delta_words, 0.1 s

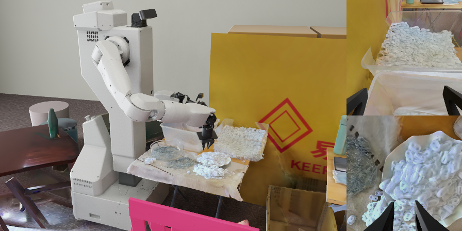R 178 801 1679, -4 96 26, 98 -1 21, 24. L 221 721 2016, 88 37 -30, -33 1 -95, 89. Camera 902, 0 34 94, 100 0 0

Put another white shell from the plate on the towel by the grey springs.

R right 2 down 13 away 6 tipleft 1 open 1
